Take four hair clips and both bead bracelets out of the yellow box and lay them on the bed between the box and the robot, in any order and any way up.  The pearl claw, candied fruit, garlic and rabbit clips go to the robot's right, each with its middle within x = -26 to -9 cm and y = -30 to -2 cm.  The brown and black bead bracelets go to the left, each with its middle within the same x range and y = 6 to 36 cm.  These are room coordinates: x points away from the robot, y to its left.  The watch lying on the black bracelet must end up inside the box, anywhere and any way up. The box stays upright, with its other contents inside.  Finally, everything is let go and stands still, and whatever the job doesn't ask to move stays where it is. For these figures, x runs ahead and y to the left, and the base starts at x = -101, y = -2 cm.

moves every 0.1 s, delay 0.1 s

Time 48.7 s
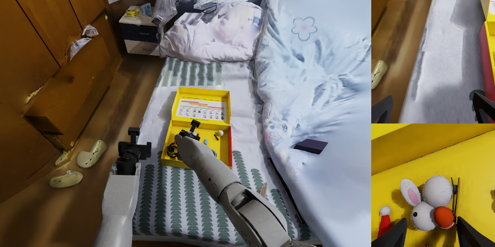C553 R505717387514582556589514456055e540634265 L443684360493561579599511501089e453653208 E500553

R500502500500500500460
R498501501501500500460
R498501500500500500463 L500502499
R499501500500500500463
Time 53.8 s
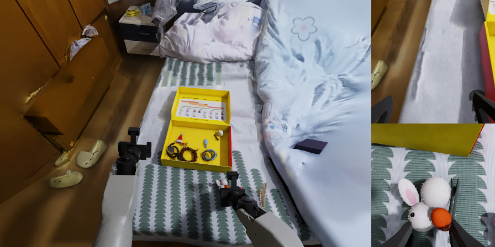C553 R541714315483582555599514509050e603646193 L443684360493561579599511501089e453653208 E500553

R497503499
R498503499
R498503499
R499503499
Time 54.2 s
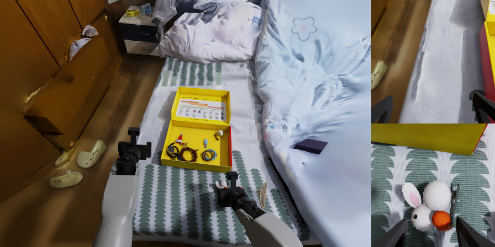C553 R540714315483582555599514509054e602647193 L443684360493561579599511501089e453653208 E500553

R499503499
R499502499
R500502500
hold
hold
hold
R500502500
hold
hold
R500502500
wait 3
R500496499502500500500
R501489498503500500500
R502473497507499500500 L501502500
R504459496511499499500
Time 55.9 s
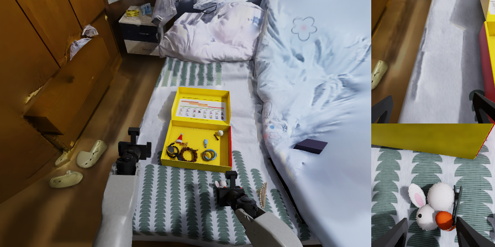C553 R538709316481579558598516511054e604646193 L443684360493561579599511501089e453653208 E500553

R507460516512496496495
R507466537512492493495
R508479563509490491490 L500502499
R510486578507490490494
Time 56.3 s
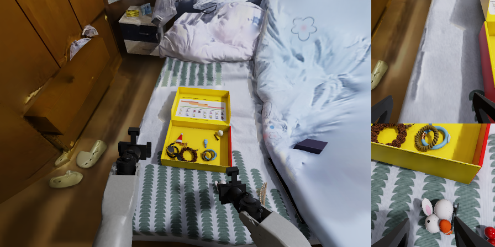C553 R539696324480572567597508521046e609645198 L443684360493561579599511501089e453653208 E500553

R508495582505489490491e503504576 L500502500
R507500585504488489494e502499581
R507500591503487487491e501494589
R509501599503487486494e499489596 L500502500
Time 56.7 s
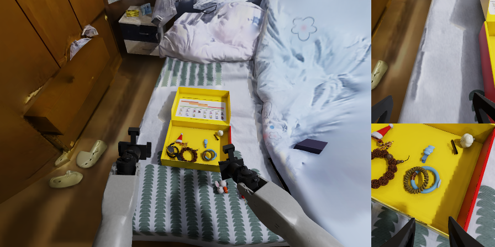C553 R539696348479571567594497533032e609645221 L443684360493561579599511501089e453653208 E500553

R508507599498487485494e491485601 L500502500
R508513600494488484500e484481607
R506519588489491485500e477480601
R503524577486493485500e472480595
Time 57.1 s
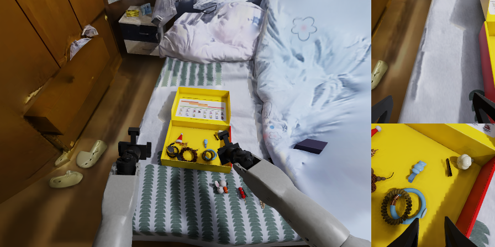C553 R541700364480575563591489541028e607642237 L443684360493561579599511501089e453653208 E500553

R501521562487495488500e474481580 L500502500
R501516550489497490500e477483566
R503508537492499493500e484487547
R503502524496500496500e491492528
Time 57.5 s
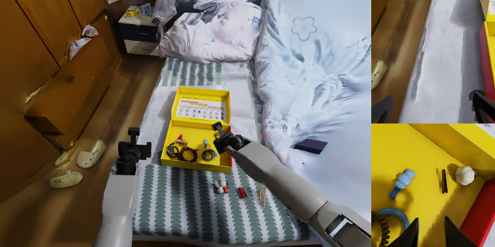C553 R540706377486584552588485546028e602639254 L443684360493561579599511501089e453653208 E500553

R500497512 L500502500
R498500501
R499507495
R500506496 L500502499
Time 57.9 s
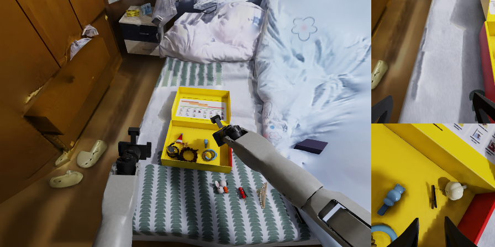C553 R540703381487584553587484546028e600636260 L443684360493561579599511501089e453653208 E500553

R501504498 L500502500
R501503499
R500503500
R500502500 L500502499
hold
L500502500
R500502500
R499506502
R499509504500500499500
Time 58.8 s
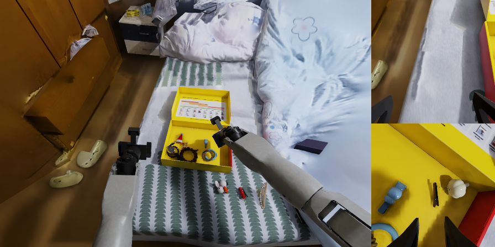C553 R540705381487584553588485546028e599637260 L443684360493561579599511501089e453653208 E500553

R499517509500500498500
R496521514500500497500
R496519518
R495515519e485495520
